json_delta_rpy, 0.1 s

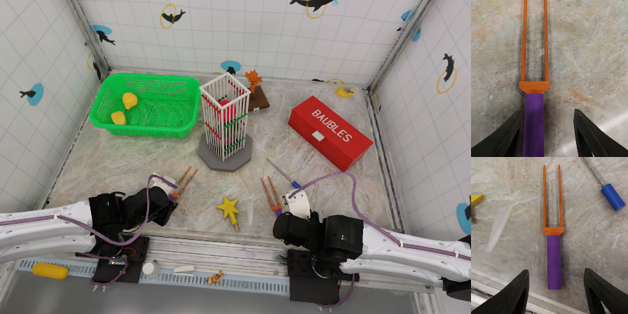R 107 -196 85, 56 21 -80, 34 -94 0, 44. L 143 164 38, 56 -28 -78, -42 -91 3, 41. Camera -156 -47 829, 52 2 -85, 8 -100 2

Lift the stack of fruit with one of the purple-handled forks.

{"left": {"position": {"x": 0.1, "y": 1.3, "z": -2.2}, "rotation": {"roll": 0.3, "pitch": 0.1, "yaw": 0.1}, "grip": 0.42}}
